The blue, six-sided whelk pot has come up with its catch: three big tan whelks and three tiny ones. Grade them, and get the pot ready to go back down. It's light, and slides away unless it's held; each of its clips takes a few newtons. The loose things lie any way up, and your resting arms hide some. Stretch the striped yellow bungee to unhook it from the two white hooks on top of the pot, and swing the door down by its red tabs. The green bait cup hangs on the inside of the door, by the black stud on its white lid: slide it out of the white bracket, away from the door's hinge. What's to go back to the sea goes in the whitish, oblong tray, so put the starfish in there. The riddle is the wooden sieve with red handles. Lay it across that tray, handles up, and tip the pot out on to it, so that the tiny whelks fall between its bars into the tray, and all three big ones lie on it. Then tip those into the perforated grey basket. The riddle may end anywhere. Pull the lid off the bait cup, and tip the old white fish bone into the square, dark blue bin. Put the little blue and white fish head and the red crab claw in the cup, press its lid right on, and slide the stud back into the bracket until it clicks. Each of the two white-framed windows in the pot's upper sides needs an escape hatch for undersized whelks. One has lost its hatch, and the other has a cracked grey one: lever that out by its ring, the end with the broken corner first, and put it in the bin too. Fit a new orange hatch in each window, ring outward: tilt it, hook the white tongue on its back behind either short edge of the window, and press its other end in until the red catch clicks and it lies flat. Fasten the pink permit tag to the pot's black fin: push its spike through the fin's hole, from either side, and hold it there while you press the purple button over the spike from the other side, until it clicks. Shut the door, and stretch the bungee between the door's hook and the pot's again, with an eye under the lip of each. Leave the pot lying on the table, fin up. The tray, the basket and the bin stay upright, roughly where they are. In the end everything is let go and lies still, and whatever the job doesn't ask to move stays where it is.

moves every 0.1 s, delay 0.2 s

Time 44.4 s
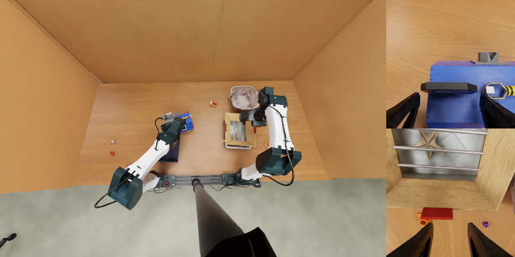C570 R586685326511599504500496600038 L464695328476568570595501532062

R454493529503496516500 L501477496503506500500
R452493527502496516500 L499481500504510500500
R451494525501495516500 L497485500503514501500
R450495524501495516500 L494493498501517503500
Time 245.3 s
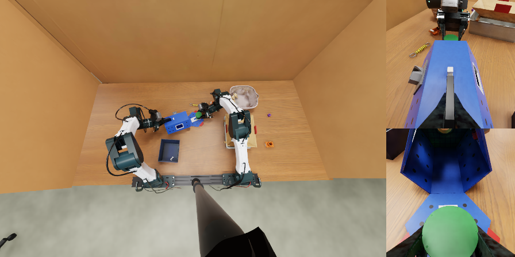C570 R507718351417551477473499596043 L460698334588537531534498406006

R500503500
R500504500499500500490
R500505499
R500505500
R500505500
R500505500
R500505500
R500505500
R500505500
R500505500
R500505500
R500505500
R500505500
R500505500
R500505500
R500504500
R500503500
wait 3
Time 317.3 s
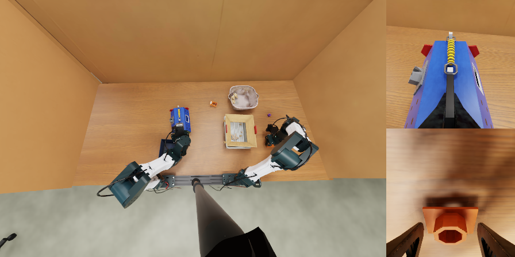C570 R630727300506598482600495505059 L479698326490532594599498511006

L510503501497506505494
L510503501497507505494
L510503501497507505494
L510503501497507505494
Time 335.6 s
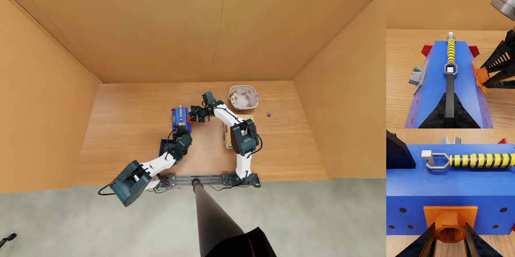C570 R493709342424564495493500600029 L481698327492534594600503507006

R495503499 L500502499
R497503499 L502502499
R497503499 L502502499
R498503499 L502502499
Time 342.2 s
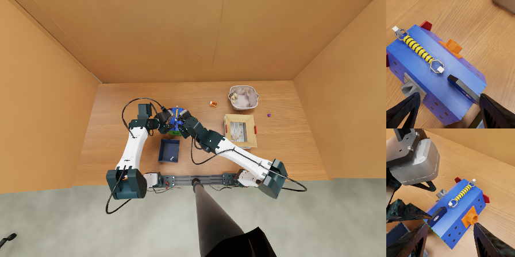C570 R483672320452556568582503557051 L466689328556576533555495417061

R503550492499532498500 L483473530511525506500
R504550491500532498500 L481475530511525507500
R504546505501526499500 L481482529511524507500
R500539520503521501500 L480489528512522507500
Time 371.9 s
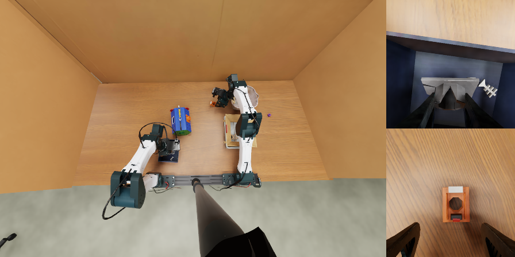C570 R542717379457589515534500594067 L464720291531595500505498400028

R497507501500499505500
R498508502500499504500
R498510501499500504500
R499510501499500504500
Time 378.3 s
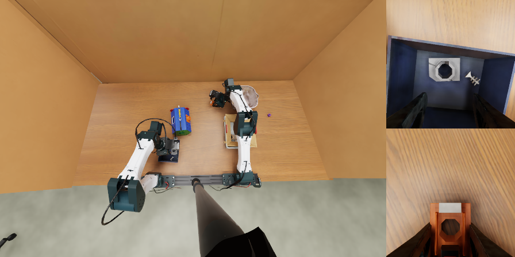C570 R539728381453587515533502594038 L463709290531595497505496400047

L499494504
L499498502
hold
hold
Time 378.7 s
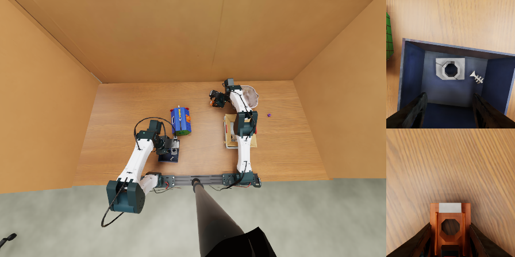C570 R539728381453587515533502594038 L463707291531595500506498400047

R502485498499501500490 L502493505508503498514
R503471497499502501490 L505488509516506497514
R497464496496508503490 L508484510521509495507
R490461495494513506490 L510487509521511495500
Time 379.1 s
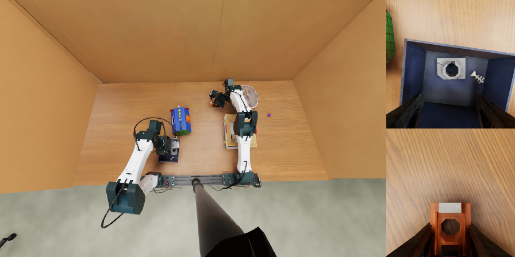C570 R539726379453588511534506594038 L464704294532594511503510401061

R485457492491517508490 L511492504518512494500
R479452491490519510490 L512494502517512494500
R474449490489520511490 L513494503518513493500
R471449489489520512490 L514493503518513493500
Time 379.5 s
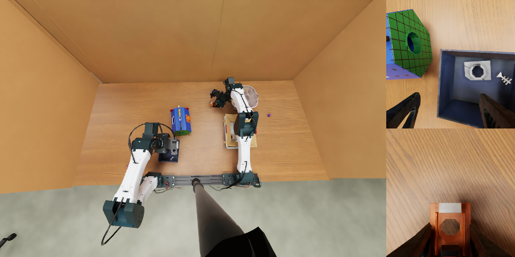C570 R537721375452587508549520585038 L465697299537587532495537407061

R472450488488521512490 L514494503517513493500
R473452486488521512490 L513494503517513494500
R474455484486521512490 L513495503518513494500
R474459480484521512490 L513495503518513494500
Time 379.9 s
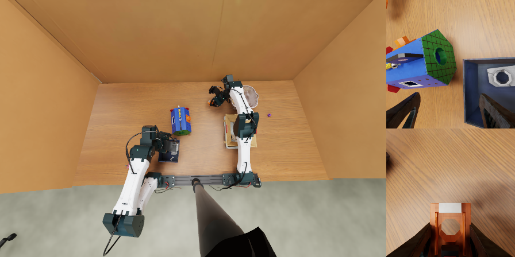C570 R530710373446584508563534570038 L469690303545575549487560421061

R474463478482521512490 L513495503518513494500
R474464477482520511490 L513495503517513494500
R475463478482520511490 L513496502517513494500
R476462477482520511490 L514496502517514494500
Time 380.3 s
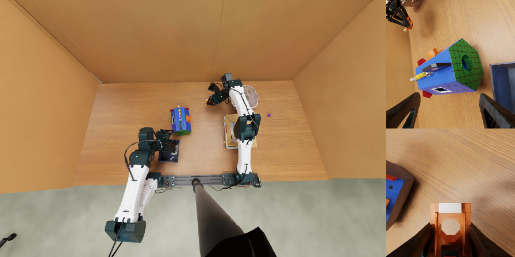C570 R524703368441580506572549549038 L471684307554558561483579441061

R477462476481519511490 L514497502517514494500
R478463475481519510490 L514497502517514494500
R479464474480518510490 L513498501516514494500
R479465473480518509490 L513498500516514494500
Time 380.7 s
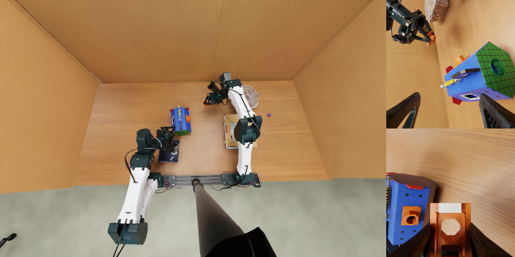C570 R518695362436577504575562524038 L474677311563538568481592466061

R480465473479518509490 L513499500516514494500
R481466472479518509490 L513502501514514494500
R481466471478517509490 L513505501513514495500
R482467471478517508490 L512507501511513495500
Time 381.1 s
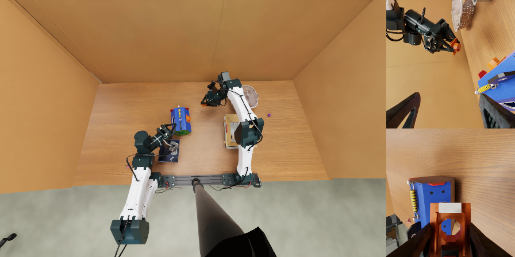C570 R514688357432574502574568500038 L477669314571516568483598495061

R482467470478516508490 L511507501511513494500
R483468469477515508490 L511506501510513494500
R484468468477515508490 L510508502508513494500
R485469469477515508490 L510509503507513494500
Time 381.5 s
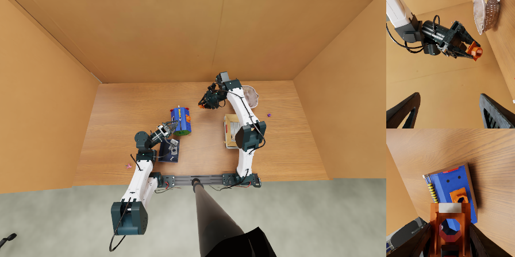C570 R509681349428569498567568470038 L480662318580493559488595529061

R485469468476515507490 L519511508501510495500
R485469468476514507490 L529513513495508496500
R489476475482510506490 L525505510496505497500
R489477475482510506490 L511499510
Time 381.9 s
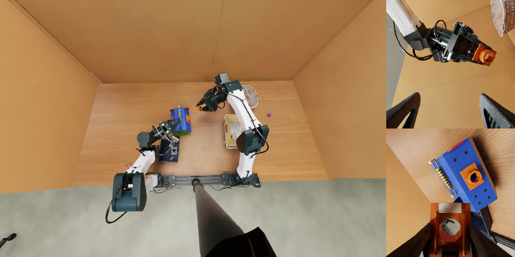C570 R505674342424565494557562446038 L487663320587486548495593537061

R489476472481511506490 L501501507498498498500
R490479476485508505490 L500503505498498499500
R489476477486508506490 L501504505498498499500
R490478479486508506490 L501504504498498499500
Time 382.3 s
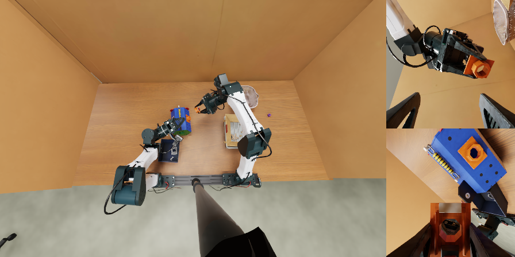C570 R503670337422562492550553432038 L489662321587485548495593537061

R491480478486508506490 L500504504
R492482482490505505490 L500502502
R493483483491504505490
R494485484492504504490
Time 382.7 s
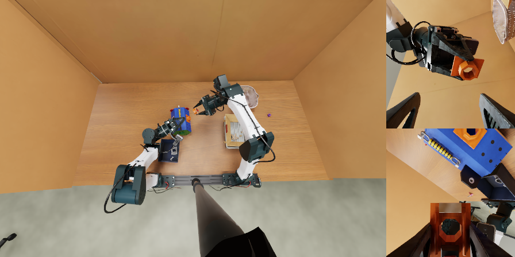C570 R501667333420559491542546422038 L489663322586485549495593536061

R494485484492504504490
R494484484493503504490
R494485484493503504490
R494486484493503504490
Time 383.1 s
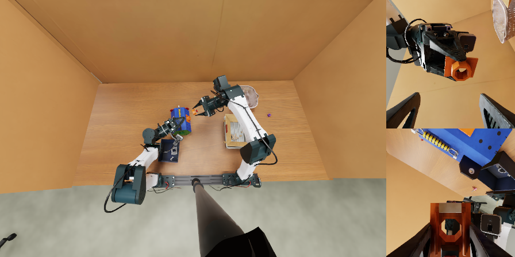C570 R500664331418557491537540416038 L489663322585485550495593536061

R495487485494502504490
R496488487496501504490
R497490489498500503490
R497492490499499503490
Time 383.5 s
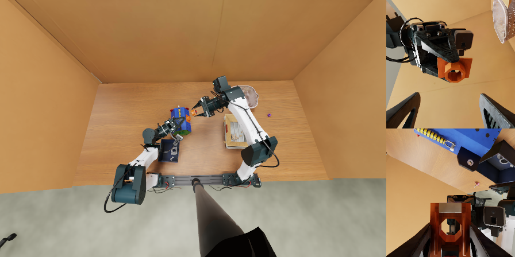C570 R499663330417555491533535412038 L489663322585485550496593536061

R497492490500498503490
R497492490501498503490
R497492491501498503490
R498492493
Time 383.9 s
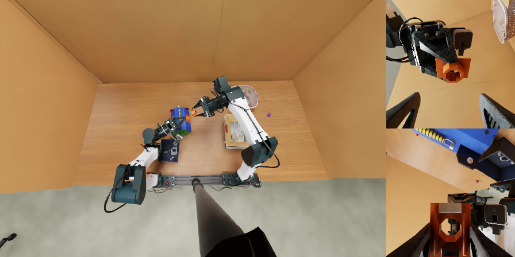C570 R499662329417555491533535412038 L489663322585485550496593536061

R499495496
R500499498
hold
hold
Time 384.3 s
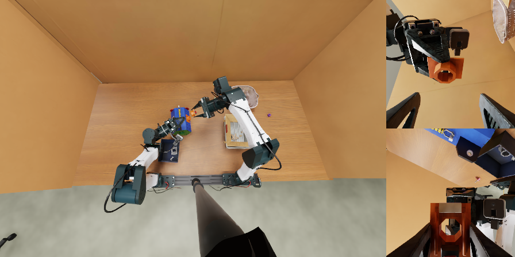C570 R499660327416553490533536413038 L489663322585485550496593536061

hold
hold
L504498500
L509495501
L512494504
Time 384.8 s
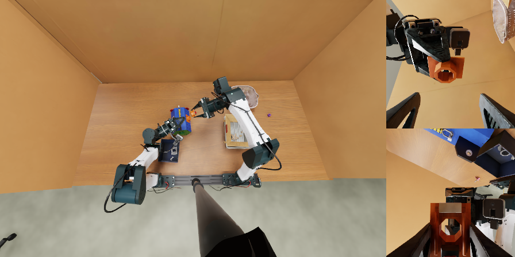C570 R498661327416553490533536412038 L489663322586485549496593536061

L512489508
L511486511504498500500
L510488512504497500500
L508492512503497500500
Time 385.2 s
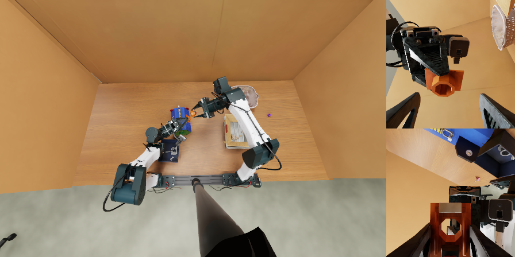C570 R498661327416553490533536413038 L494663322587486547497594533061

L504493510503497501500
L503493510503497501500
L504492509503497501500
L506492509503498500500
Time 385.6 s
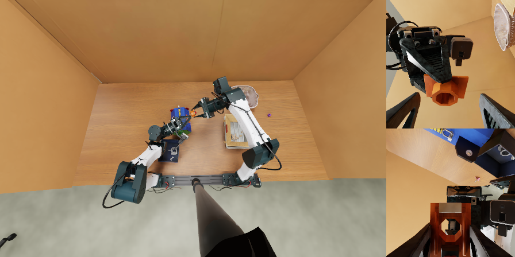C570 R498661327416553490533536413038 L497663324587486548497594533061

L506492510503498500500
L504493509503497501500
L501491507504497501500
L500492506504498501500
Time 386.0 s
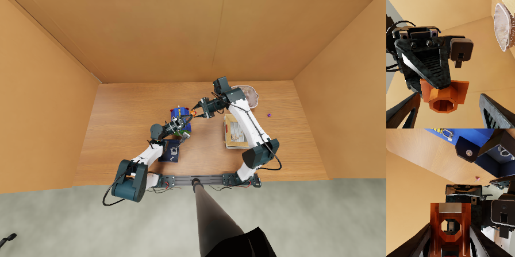C570 R498661327416553490533536413038 L499663325587486548497595532061

L499491505504498500500
L499492505504498500500
L499493504503498500500
L500494504503499500500
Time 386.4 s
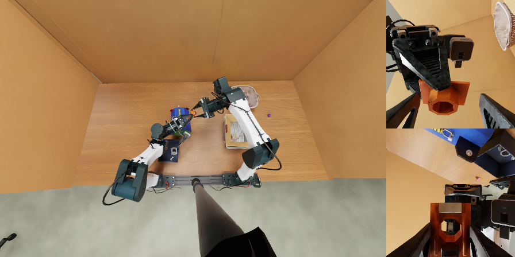C570 R498661327416553490533536413038 L499662326586486549496594533061

L500496502
L500498501
hold
hold
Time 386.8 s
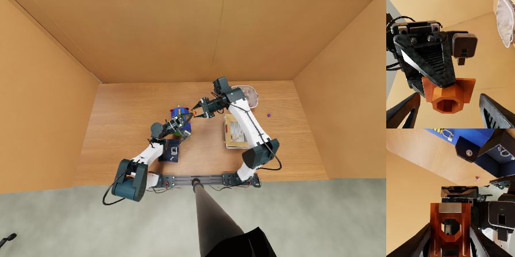C570 R498661327416553490533536413038 L499661326586485549496594535061

L500499500500500500460
L500500500500500500460
L500499500500500500460
L500500500500500500472
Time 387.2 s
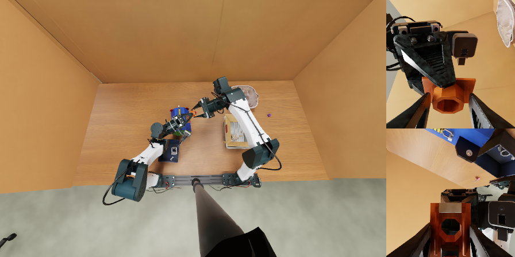C570 R499661327416553490533536413038 L499661326586485549496593536028

L500500500500500500472
L500500500500500500472
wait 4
R503497501500500502526
R507494502500500504526
R507494501500500504522
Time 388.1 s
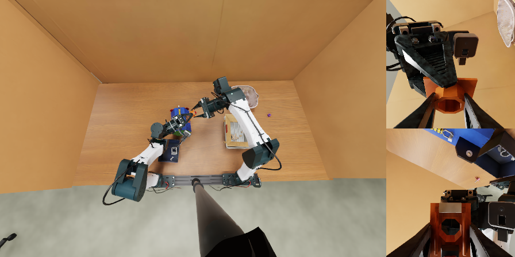C570 R499661327416553490533536413041 L499661326586485549496593536028

R505495501
R505497501
R506498502
R506499502
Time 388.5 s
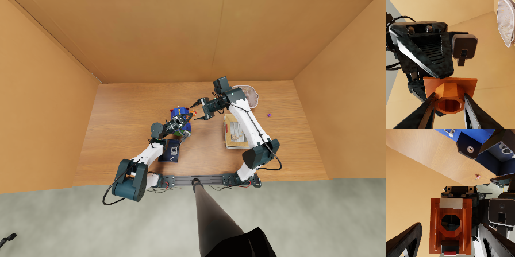C570 R498660327415551489533537414062 L499661326586485549496593536028

R506499502
R504499501
R502499500
hold
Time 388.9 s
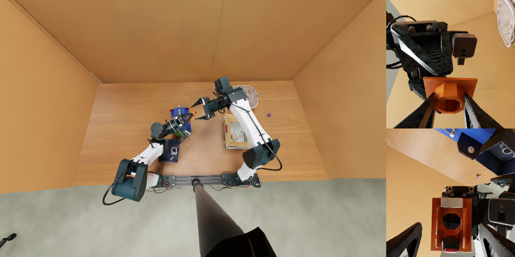C570 R499659327414550490532538413062 L499661326586485549496593536028

hold
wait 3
R511494502
R522488503
R521483507506499498500 L492499502492498499490
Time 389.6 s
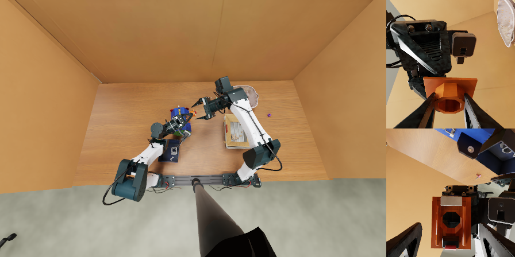C570 R501659326414550488532535412062 L499661326586485549496593536028

R513484510513496497500 L485498505484496498490
R500495507517494492500 L479491504480494496490
R494506507520494487500 L475481504481493494490
R491511506521495484500 L474482505481493493490
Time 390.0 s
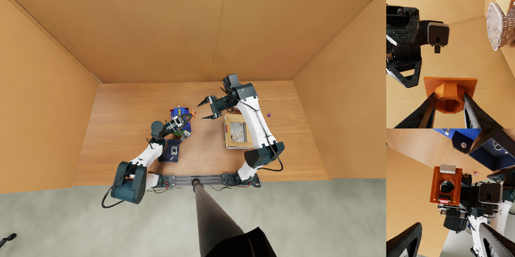C570 R507653325416554491535540415062 L496663328584496554494599516028

R487508502523494482500 L475486505480493493490
R487504499524494482500 L475491505478493493490
R489500499526495482500 L476492504479494494490
R490499501526496482500 L476494503479494494490
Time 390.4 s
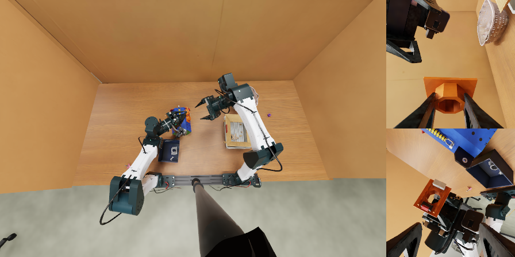C570 R504656325425566495545547424062 L489663330580507560497600492028

R491501501525496481500 L477496503480494494490
R491505502525496481500 L478498502480494493490
R491507503525497481500 L478500501480495493490
R493509502525497481500 L479503501479495493490
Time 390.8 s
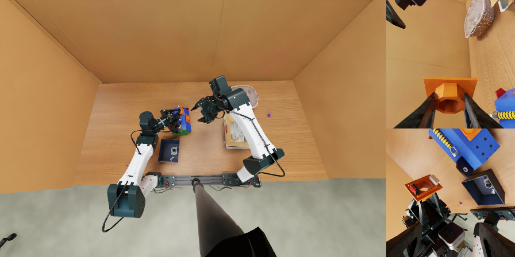C570 R499656322436577509559556442062 L480666333573523564504593463028

R494512502524498480500 L480505502479496493490
R494515503524498480500 L481510503479497493490
R494516503524498479500 L480513503478497492490
R494516503524498479500 L481515502478497492490
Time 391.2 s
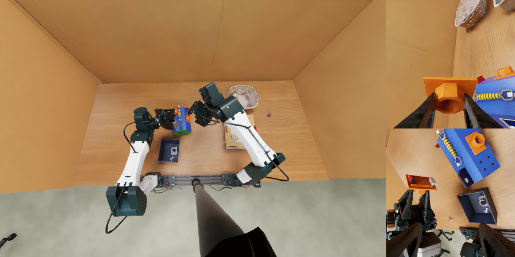C570 R496658320446581522569558457062 L473669334569535563511582444028

R494515504524498480500 L482515502479497492490
R495516504525498480500 L482517503479497492490
R496517504525498480500 L482520503479496492490
R496518503525498480500 L482523503479496492490
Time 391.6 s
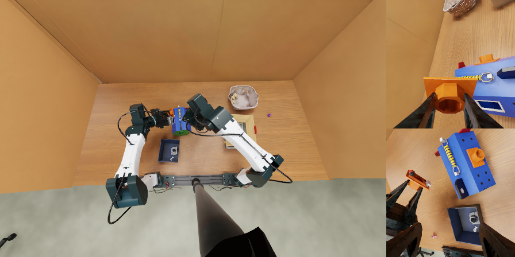C570 R491665318459583538582552475062 L465678336566550556520560422028

R496518504526499481500 L482525503479496492490
R495519503526499481500 L481527504479495492490
R496519502526499480500 L480529505479495492490
R496519502526499480500 L481531505480495493490
